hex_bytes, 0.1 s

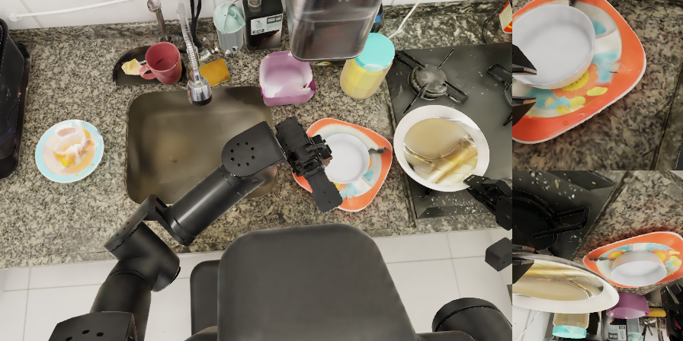R 462 828 246, -46 56 69, -31 -83 47, 4. L 141 889 308, 31 94 14, -86 34 -38, 22. Camera 957, 0 95 31, 100 0 0

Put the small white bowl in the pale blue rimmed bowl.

800800800800800800FFF7FB7FB85B800800800CAE
